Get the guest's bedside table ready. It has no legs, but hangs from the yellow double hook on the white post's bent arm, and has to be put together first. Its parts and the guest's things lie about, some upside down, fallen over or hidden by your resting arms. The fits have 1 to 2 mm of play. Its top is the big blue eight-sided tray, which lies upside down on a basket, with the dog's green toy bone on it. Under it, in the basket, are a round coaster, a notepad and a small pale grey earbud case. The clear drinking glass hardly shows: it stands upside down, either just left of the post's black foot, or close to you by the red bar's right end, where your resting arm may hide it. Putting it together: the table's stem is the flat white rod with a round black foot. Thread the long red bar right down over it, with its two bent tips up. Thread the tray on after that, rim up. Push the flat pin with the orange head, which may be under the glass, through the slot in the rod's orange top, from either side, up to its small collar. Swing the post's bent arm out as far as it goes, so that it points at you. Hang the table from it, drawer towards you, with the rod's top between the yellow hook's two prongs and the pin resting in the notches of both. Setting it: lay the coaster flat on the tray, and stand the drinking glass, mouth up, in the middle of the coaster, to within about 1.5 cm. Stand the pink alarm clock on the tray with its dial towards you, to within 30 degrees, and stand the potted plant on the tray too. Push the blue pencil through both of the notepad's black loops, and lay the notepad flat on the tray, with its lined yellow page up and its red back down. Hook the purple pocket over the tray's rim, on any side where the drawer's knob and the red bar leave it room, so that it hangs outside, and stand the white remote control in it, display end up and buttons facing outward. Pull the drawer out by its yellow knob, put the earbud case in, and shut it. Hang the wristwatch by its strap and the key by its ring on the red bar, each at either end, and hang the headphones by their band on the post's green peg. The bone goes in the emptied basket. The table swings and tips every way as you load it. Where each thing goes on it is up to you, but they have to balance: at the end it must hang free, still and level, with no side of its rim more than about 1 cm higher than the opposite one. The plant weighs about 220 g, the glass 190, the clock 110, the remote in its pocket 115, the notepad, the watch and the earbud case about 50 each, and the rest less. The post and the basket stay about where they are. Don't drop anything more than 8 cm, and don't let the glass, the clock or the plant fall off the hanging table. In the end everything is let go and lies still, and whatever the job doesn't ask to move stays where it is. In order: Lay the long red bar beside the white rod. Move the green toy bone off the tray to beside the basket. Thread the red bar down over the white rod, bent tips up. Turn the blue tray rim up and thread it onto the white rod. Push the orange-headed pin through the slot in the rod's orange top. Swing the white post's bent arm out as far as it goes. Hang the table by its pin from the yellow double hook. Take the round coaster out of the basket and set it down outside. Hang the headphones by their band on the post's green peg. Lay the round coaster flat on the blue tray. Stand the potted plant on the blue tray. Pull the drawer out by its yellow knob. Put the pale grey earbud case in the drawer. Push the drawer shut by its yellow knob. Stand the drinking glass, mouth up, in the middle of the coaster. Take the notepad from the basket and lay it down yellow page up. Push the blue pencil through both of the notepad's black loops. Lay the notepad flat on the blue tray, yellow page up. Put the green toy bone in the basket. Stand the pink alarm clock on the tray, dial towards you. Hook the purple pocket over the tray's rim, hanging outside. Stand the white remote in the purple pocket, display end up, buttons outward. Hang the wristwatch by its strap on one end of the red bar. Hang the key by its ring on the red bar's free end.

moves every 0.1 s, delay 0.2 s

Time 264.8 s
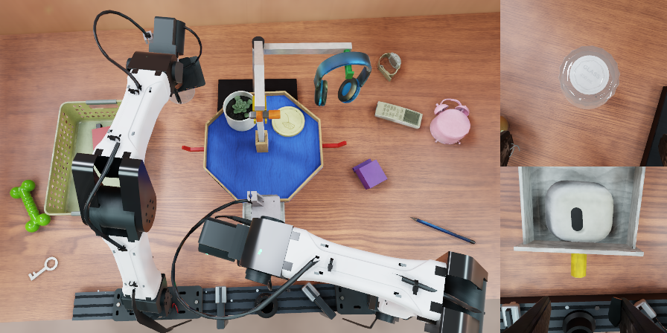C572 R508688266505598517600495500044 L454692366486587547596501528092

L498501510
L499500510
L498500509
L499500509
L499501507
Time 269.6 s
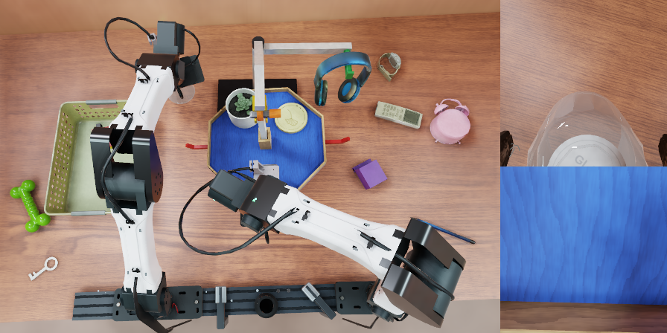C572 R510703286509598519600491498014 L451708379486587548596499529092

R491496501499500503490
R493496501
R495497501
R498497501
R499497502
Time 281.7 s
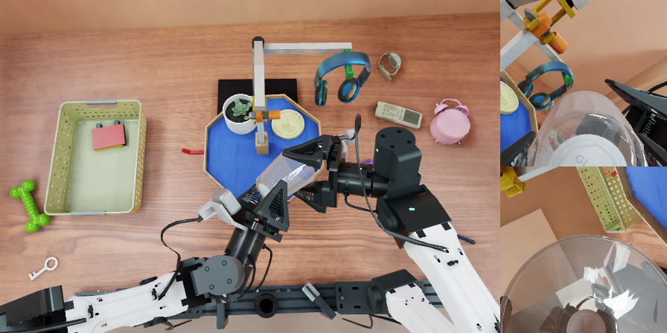C572 R517660296406527522514587453093 L512656291542490590550419468061

R500500499500500500460
R500500499500500500460
R500500499500500500460
hold
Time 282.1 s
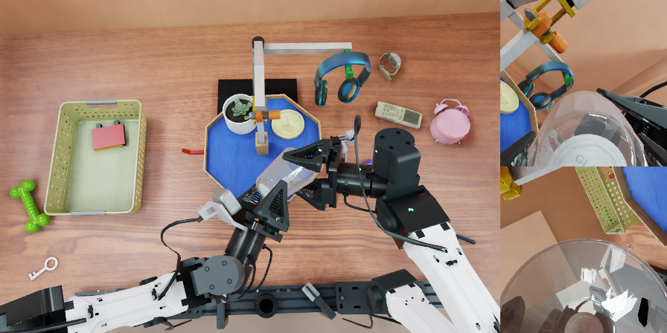C572 R517660296406527522514587453076 L512657291542490590550419468061

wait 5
L500500500500500500523
L500500500500500500523
L500500500500500501520
R500496501 L501505500
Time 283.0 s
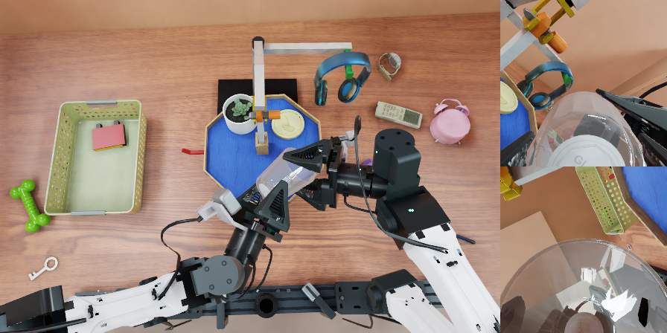C572 R517661296407528523515587453077 L512655291542489590548418468082

R500496501 L501506500
R500495501 L501506500
R500496501 L501505500
R500496501 L501504501
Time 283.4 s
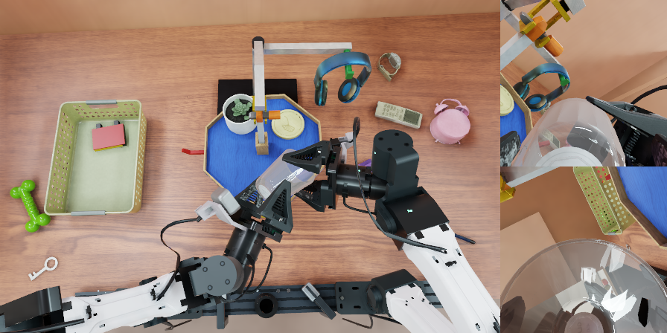C572 R517661296407528523515587453077 L512655291542489590548419468083

R500496500 L500504501
R500496500 L494505487
R500496500 L489506474
R507497509507498496490 L480508465
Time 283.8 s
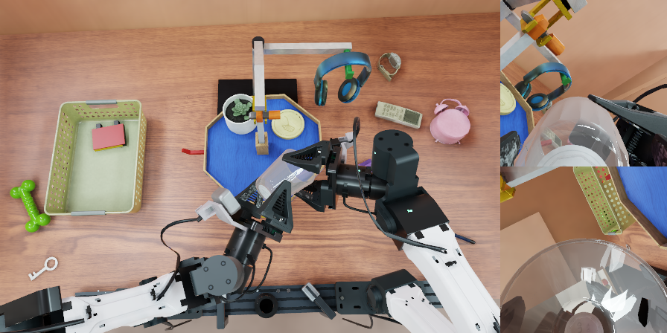C572 R517661296407528523515587453077 L513655290543490590548419467083

R515499519513497491490 L476512463500498502500
R514498519514498492490 L479512476500496503500
R516494520521494491490 L478503502503492511500
R520492519523492490490 L478491521507491518500
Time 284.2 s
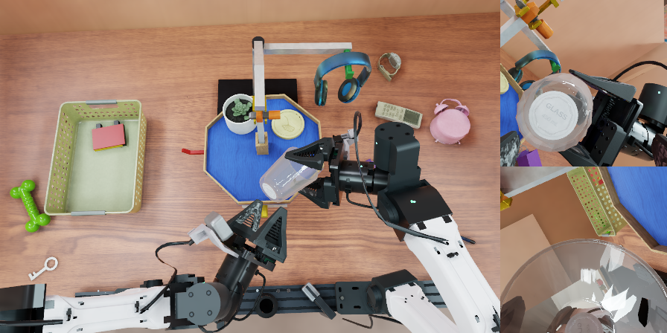C572 R520662299408533522521587455077 L509654277547487587544417465084

R526491524527490489490 L479479527510493520500
R528489522530488490490 L485465527511496518500
R519488515527488494490 L494471517509500513500
R516487514528487495490 L495473516508502515500
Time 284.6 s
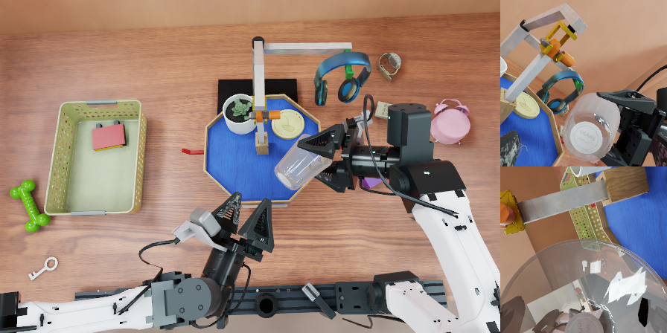C572 R528662305411541522532588465077 L501652285539491592562429467084

R516488512526487495490 L492473520507501518500
R514489511522489497490 L492474517507501513500
R512490512523489497490 L490475517505502513500
R510490512523488496490 L485482521502501518500
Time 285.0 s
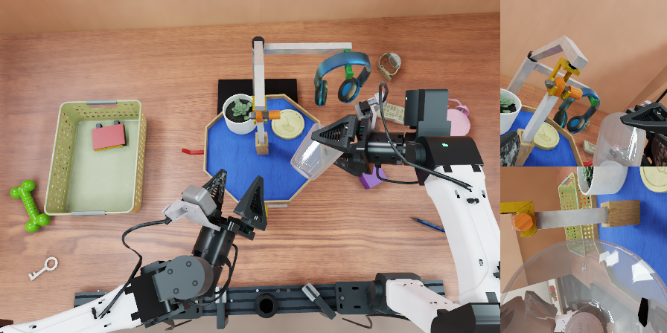C572 R535661310413543523542590490077 L496643293536492593576445466084

R509491511520489497490 L486481518502501514500
R507492511520489497490 L483487515499501510500
R505493510520489497490 L477499515494500510500
R504493510519490498490 L476501514493499507500
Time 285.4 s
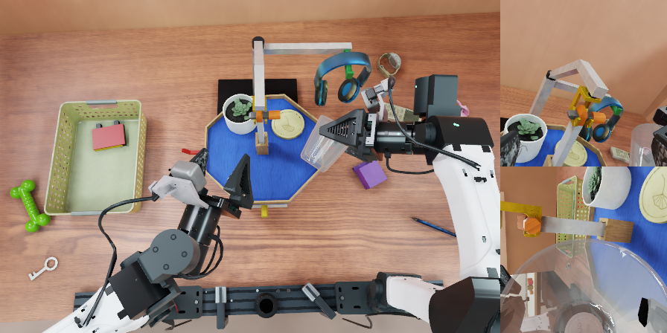C572 R538660314413544521547588509077 L490641300533501594586459470084

R502494510518490497490 L476502511493499504500
R502495510518490497490 L475507510491498504500
R501495510516491497490 L474510509490498504500
R499497510516491496490 L474510508491498504500
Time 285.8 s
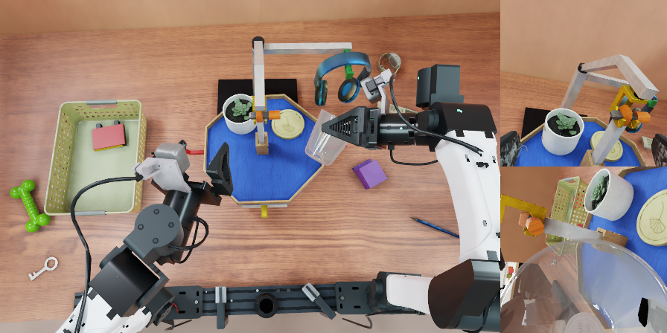C572 R539659317413545521549582529077 L479646306525517595592466482084

R498498510516491496490 L474513508492499506500
R497500510515491495490 L473517508492499508500
R496501511515491495490 L473520508491500510500
R494502510515491494490 L473521509490501511500
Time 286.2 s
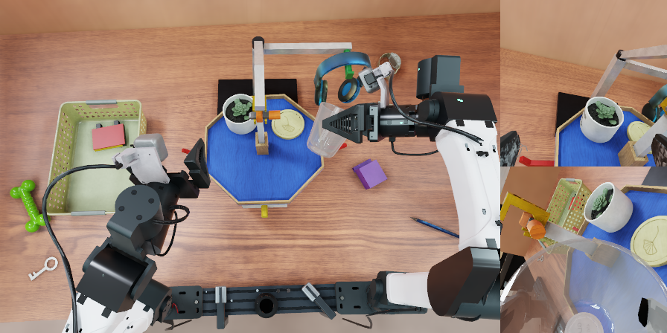C572 R540658321414546521550574545077 L467652308516530594595470493084

R492502510515490494490 L472521509490502511500
R494500507511492496490 L483513507494503508500
R493501508512492496490 L483513508493503507500
R491502509513492495490 L478515510491502507500
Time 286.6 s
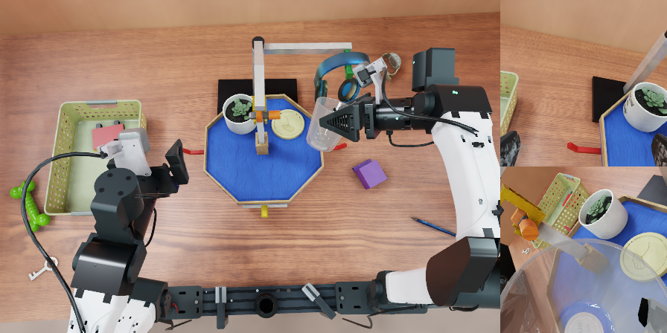C572 R538659324415548520550564558076 L456660311508543590598480500084

R488502510514491495490 L471520512488500508500
R488502511514490494490 L470521513487500507500
R488503512515490494490 L470519514488500507500
R488503512515490494490 L471517515488500506500
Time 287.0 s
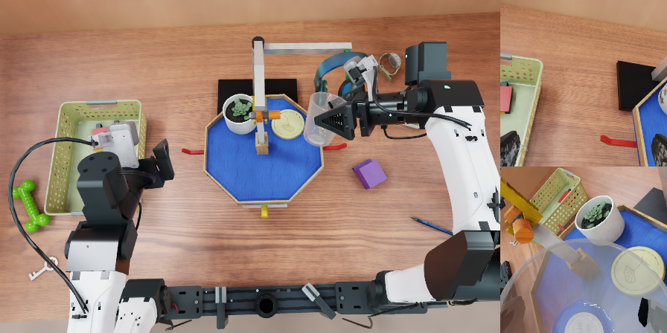C572 R536660326416550519548554570076 L447667314503556583599486506084

R487503511515490494490 L470517515488500506510
R486502512516490494490 L468517516487499506510
R486502512516491494490 L469517515487499505505
R486502511515491494490 L468516515487499504500
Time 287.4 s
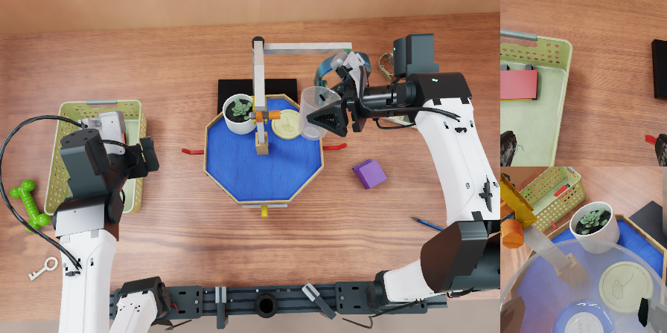C572 R532661330417552519543539581076 L436675319497570571599493511092

R486503511515491494490 L466517516487498504500
R486502511515491495490 L467517516487498503500
R485504511515490495490 L466519515487498502500
R485506511515490494490 L463519515486498502500
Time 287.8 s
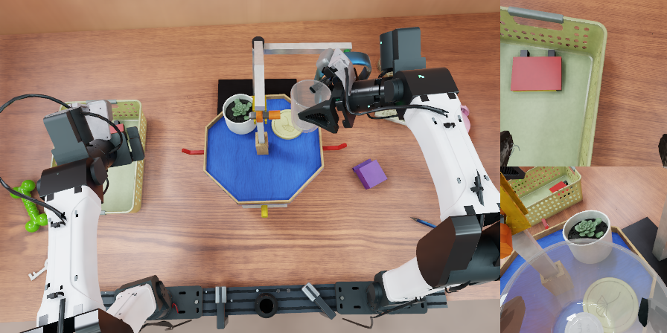C572 R529662333418554520538525589076 L427681323494580560599497515093

R484507512515490494490 L463519515486498501500
R488515509511493495490 L465523516487498501500
R492522507508495497490 L467524516489498501500
R496527502504497498490 L471525514490499501500
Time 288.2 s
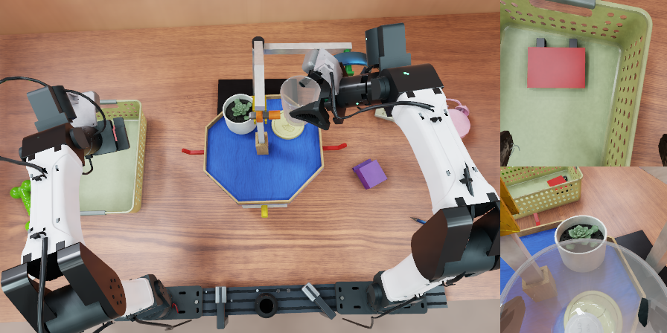C572 R524664337419555520529508595076 L416689329494590543598498518093

R497532497499498498490 L476520510492499501500
R497526495497498498490 L483518508496499501500
R497518495497499498490 L488517506
R497513495 L491516506
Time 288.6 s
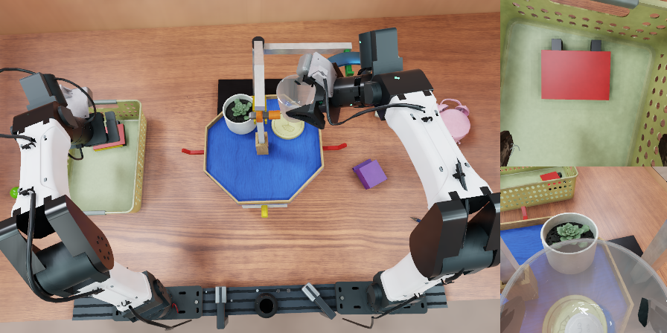C572 R523668339419555522528502596076 L409696333495594534598498519093

R498512495 L492516504
R498511495 L494517502
R498511495 L494517500
R498509496 L495518499497499501500
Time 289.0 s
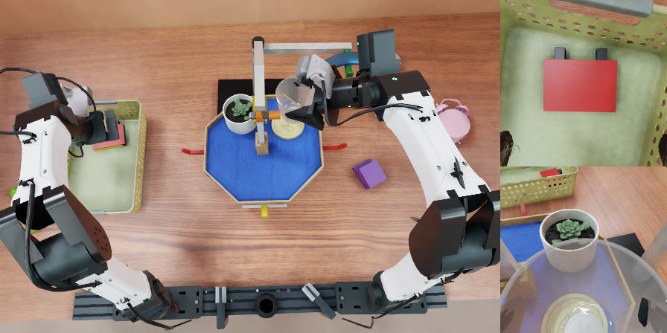C572 R523669338420556522528502596076 L408699336495593536598498519093

R499506498 L495519499497499501500
R499503500 L496520499497499501500
L497516497497499500500
L498514495497499500500
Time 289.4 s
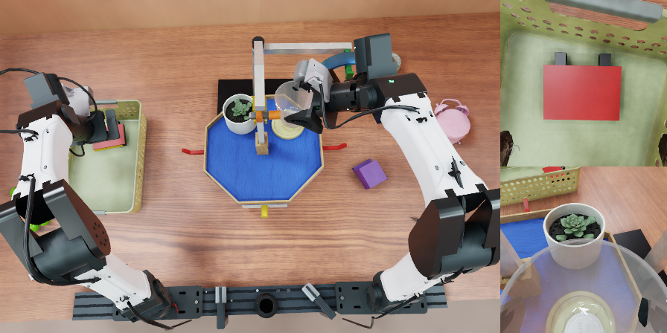C572 R523671337420556521527503596076 L407701337494593536598499519093

L498512495497500500500
L498512495497500500500
L498512495
L498512495
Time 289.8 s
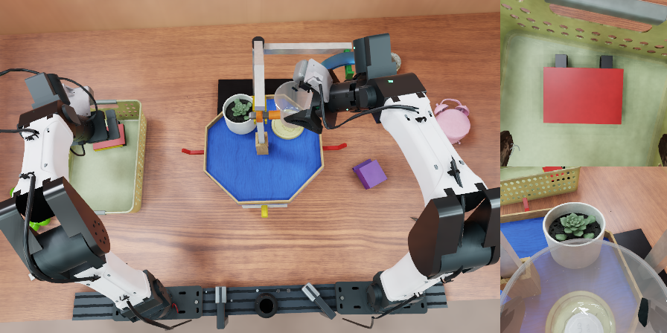C572 R522672337420556520527504596076 L407702337494593536598499519093

L498510495
L498508496
L498505497
L499502498
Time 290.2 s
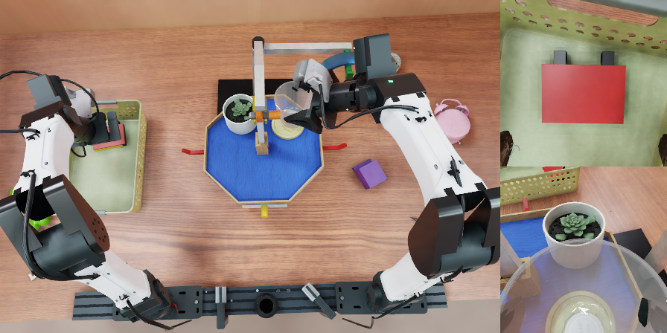C572 R522672337420556520527504596076 L407704336494594534598499519093

hold
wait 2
R498506499
R496510498
R496514495
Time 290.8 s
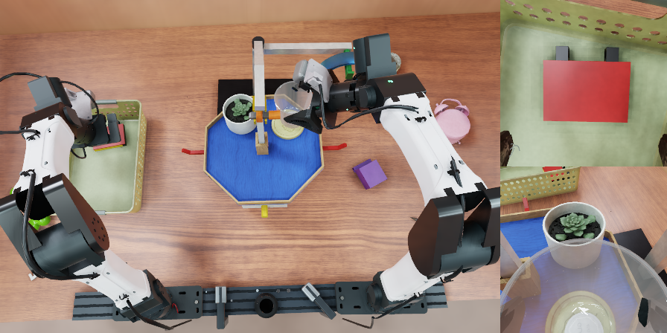C572 R522672338420556521527503596076 L407705336494594533598499519093

R498509496
R500507498
R500506499
R500508498
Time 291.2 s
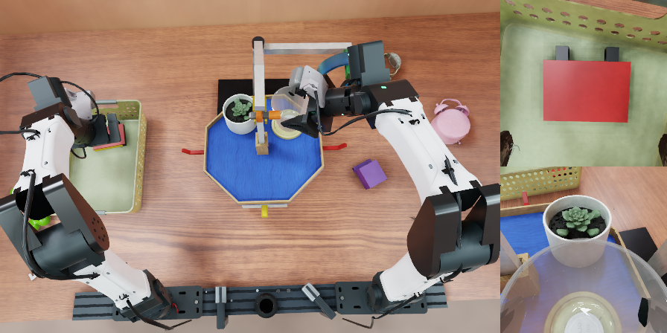C572 R521676337420556520526502597076 L407705336494594533598499519093

R499507497497501502490
R497506496496501504490
R496505494494501505490
R497505494494501504490
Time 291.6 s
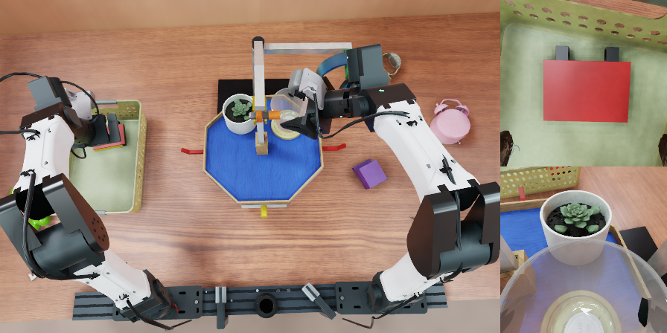C572 R520678337419555521526501597076 L407705336494594533598499519093

R499503495495501502490
R500502496496501501490
R500502497497501501490
R500502497497501501490
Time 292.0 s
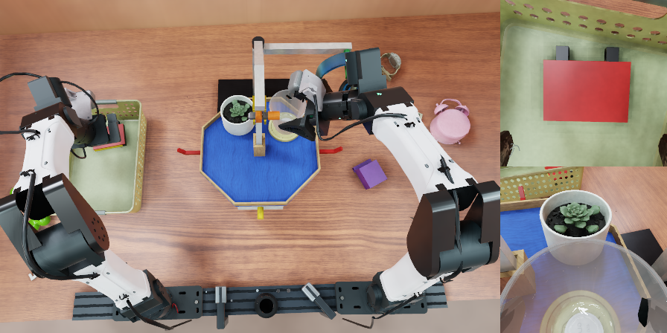C572 R520678336418553520526504596076 L407705336494594533598499519093

R500502497497501501490
R500501497
R501501498
hold
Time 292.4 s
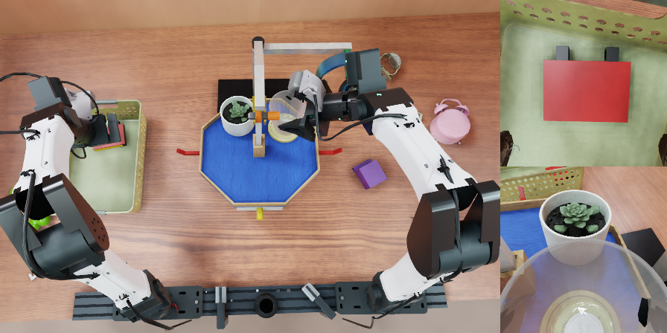C572 R520679336417553519527507596076 L407705336494594533598499519093

hold
hold
hold
hold
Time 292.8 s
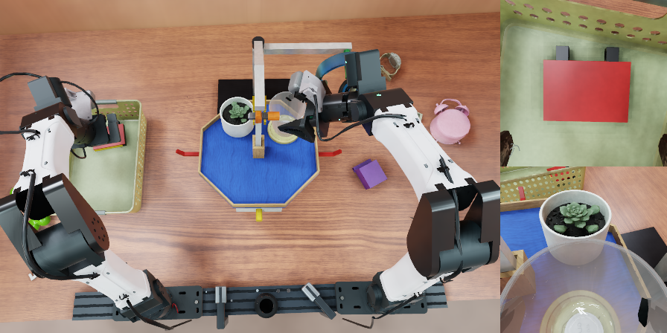C572 R519679336417553519527508596076 L407705336494594533598499519093

R501499500500500499514 L500507502504500501500
R501500500500500499514 L499515504508500502500
R501499501501500499512 L501519502509500502500
L501517502510500501500
R508493499 L502506502507500500500
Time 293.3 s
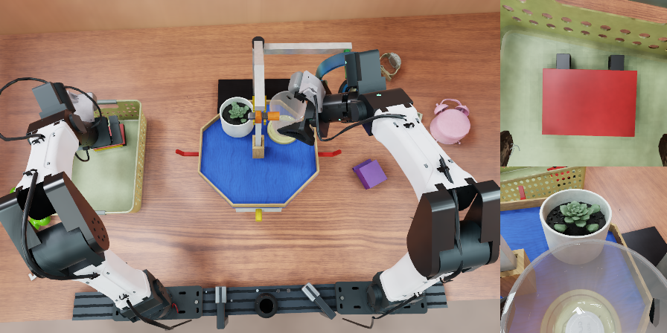C572 R520679335417553518527508596089 L406711337491591540598501519093

R515486498 L503498501504501499500
R519477498 L503492503504501499500
R521468503506500501500 L502491503504501499500
R518463506509499502500 L502491503503501499500
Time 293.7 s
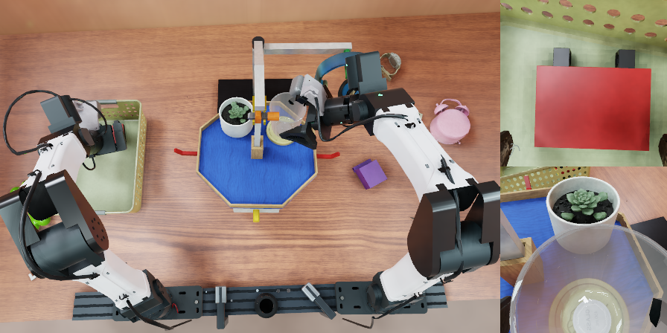C572 R523680332419556515527514595089 L406715337490590543598501519093

R513465506509498503500 L502490504503501500500
R510469505508498503500 L502491504503500500500
R508473504507498503500 L501493503
R507474504507498503500 L501497502
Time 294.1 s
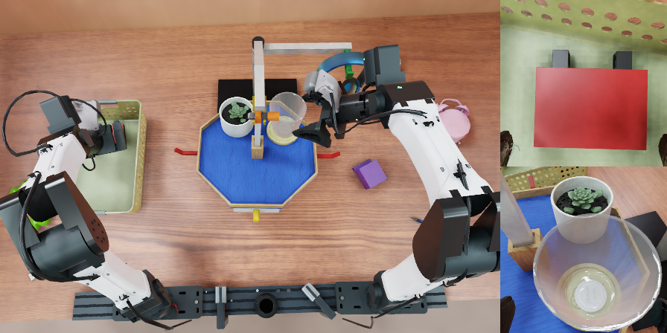C572 R528675332419557516528513595089 L406713337491589545598501519093

R507474505507499503500 L501499502
R506474505507499503500
R506475504507499503500
R506475504506499503500
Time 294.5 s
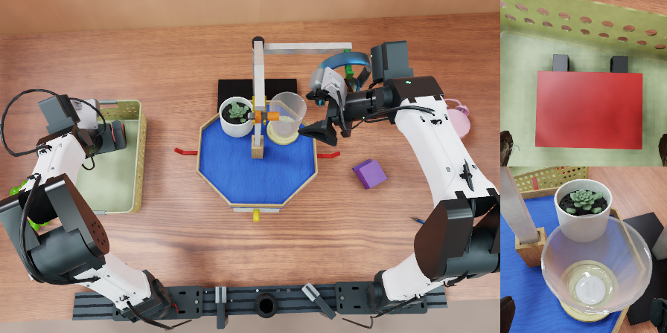C572 R530672332419557516527512596089 L406713337491589545598500519093

R505477504506499503500
R503479505507499503500
R502482505506499503500
R501483505505499503500
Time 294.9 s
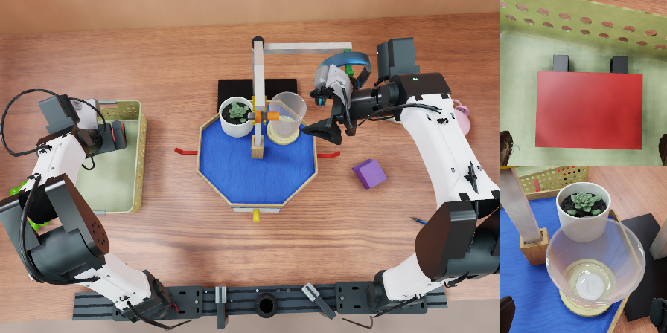C572 R531670331419557516527511596089 L406713337491589545598500519093

R501483505505500503500
R501483505505500503500
R501487504504500503500
R500490503503500502500
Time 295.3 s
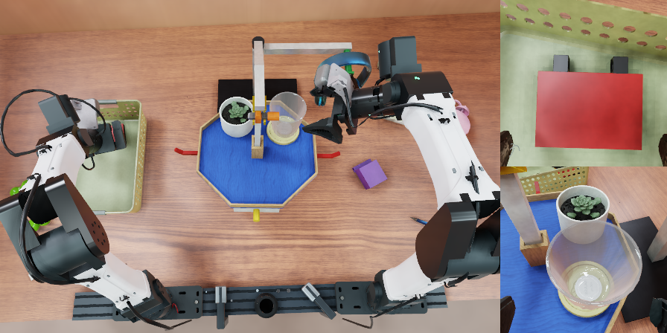C572 R532668332418555517526510596089 L406713337491589545598500519093

R500494501
R500497501
hold
hold
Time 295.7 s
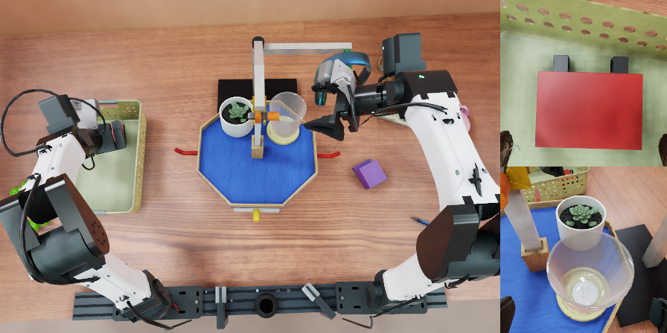C572 R532666332417553518526508596089 L406713337491589545598500519093

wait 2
L500504503
L501508505
L501512506
L503517505
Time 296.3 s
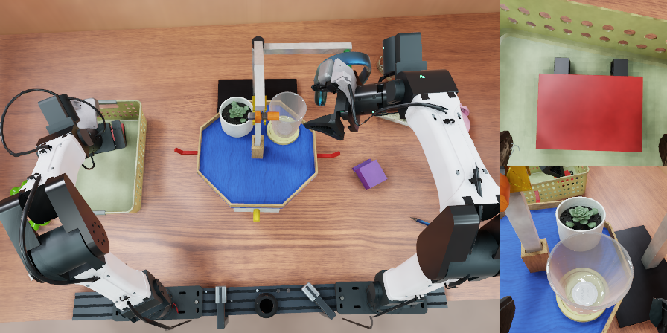C572 R532666333417553518526508596089 L406712338490588547598500520093

L503521504497501499500
L502520504497501499500
L501516503
L501514503
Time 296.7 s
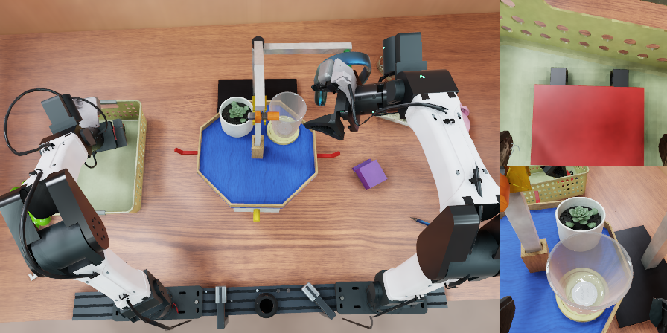C572 R532666333417553518526508596089 L406715340490588547598500520093

L501513505
L501512505
L502514504
L502515505
